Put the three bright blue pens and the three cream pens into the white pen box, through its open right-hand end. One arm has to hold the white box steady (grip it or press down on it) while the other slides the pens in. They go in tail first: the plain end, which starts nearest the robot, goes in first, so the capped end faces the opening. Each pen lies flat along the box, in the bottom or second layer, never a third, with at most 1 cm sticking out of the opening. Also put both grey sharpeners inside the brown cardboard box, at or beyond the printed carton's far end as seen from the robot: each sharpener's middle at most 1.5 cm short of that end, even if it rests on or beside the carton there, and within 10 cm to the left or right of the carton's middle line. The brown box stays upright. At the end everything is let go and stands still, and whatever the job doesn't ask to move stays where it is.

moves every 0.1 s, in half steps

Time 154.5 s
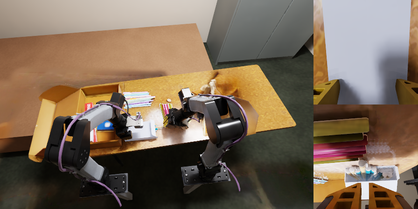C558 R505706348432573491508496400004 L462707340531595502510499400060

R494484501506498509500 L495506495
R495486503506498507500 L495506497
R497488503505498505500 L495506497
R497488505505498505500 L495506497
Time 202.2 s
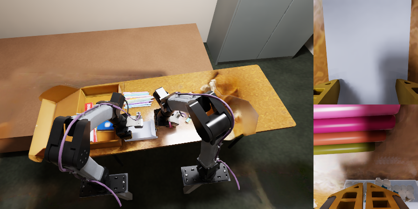C558 R494712350464593494513498401000 L462707340531595502510499400060

R492512510500502490500 L495504497
R492512510502502491500 L495506497
R507502511501502494500 L495506497
R521492512501502496500 L495506497
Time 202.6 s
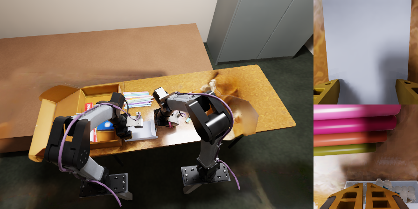C558 R494712350465594494512498401000 L462707340531595502510499400060

R537476508500502502500 L495504497
R551460501500502508500 L495506497
R558444495499502515500 L495506497
R557442479496498517500 L495506497
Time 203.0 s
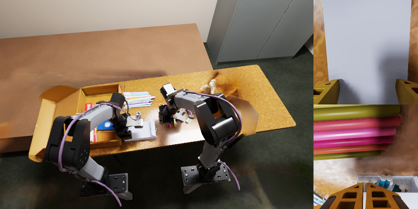C558 R501706353460592498508501400000 L462707340531595502510499400060

R537464473492496512500 L495506497
R520486469491494506500 L495506497
R508500472492494502500 L495506497
R506502474492494500500 L495506497
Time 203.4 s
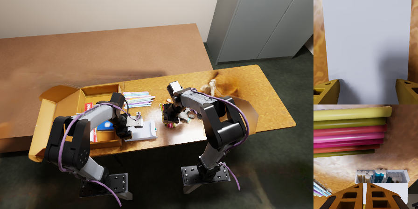C558 R504703352457590497508501400000 L462707340531595502510499400060

R506500480494496499500 L495506497
R504500483 L495506497
R505500487 L495506497
R504500491 L495506497
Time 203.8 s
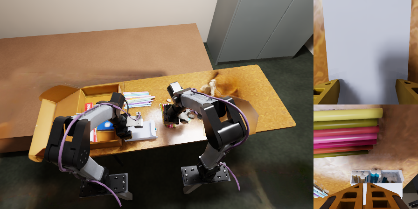C558 R505703350457590494510498401000 L462707340531595502510499400060

R503500495 L495504497
L495506497
L495506497
L495506497
L495506497
R513476503500500500506 L500480498
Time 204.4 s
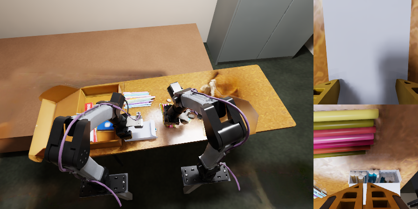C558 R505703350457590493510498401000 L462707340531595502510499400060

R526454504 L502456498
R540434505502498500500 L527444510501488504500
R549424509505494497500 L552434521501478504500
R545432508505490497500 L562432527504474501500
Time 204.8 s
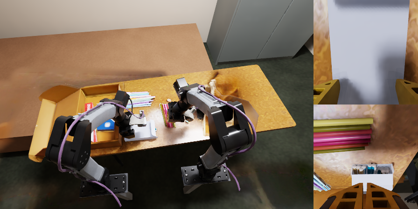C558 R511694350457590495510499401000 L467704341529596503513499401060

R555444498506482490500 L567436532504466501495
R566452493507474484500 L567444534502462502495
R568458493510474481500 L567448534502462502492
R573458496512472479500 L570462537500460502492
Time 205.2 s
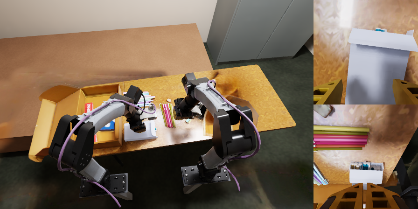C558 R519687349460591493519501402000 L479698346528596509526501403051

R577462497513470477500 L570472537499456504492
R584462497513468475500 L577476540501456504492
R585462497514468472500 L582476543503454503492
R585460497514466472500 L580476547505454503492
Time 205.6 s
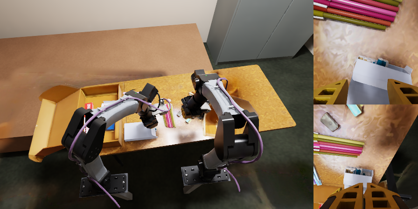C558 R529682348468594494532505405000 L491698350523597512543501409039

R587458497512466473500 L581476549507454503494
R566470499509474477500 L554476537504464501500
R567470497509474477500 L553480535505464503500
R571468496511472475500 L557482536505462503500
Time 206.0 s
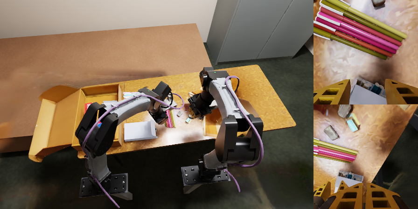C558 R538678347475597495543506410000 L502698355519597517557503418035

R582460500513470475500 L573486541505460503500
R591454502514468470500 L579494540505460503500
R594454497514466470500 L574498538505458505500
R587458497512468471500 L564500537505462505500
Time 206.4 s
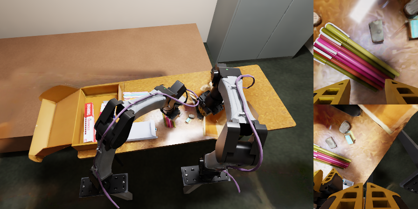C558 R549673347483599499554509417000 L516701361515597521570505429035

R591456496512466471500 L557500532503464505500
R594454497513464468500 L552502529503466505500
R588456498512466471500 L543498527503470505500
R585456497512466471500 L522494517503478503500
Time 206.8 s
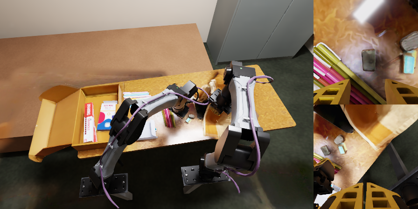C558 R560667345492600504566508425000 L525704365511597523579506439035

R582458498510468471500 L504486507503486503500
R578460501510470473500 L495480505503492503500
R568464503509474475500 L497478507505494503500
R558468503507478476500 L500478508
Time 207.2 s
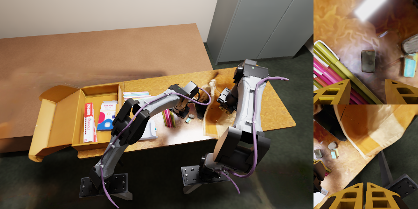C558 R569663344498600508575507434000 L525705365508597523581507442035

R550470505507482478500 L500478508
R546472506506484480500 L502480508
R545472506506488482500 L501488504
R543474507506490482500 L500494500
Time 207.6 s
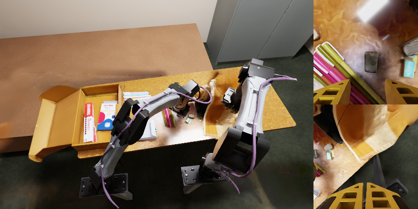C558 R573661344501600510580505440000 L525702366507597525582508444035

R540476505506492482500
R538478506506492482500
R539476508506494482500
R535476510507496484500
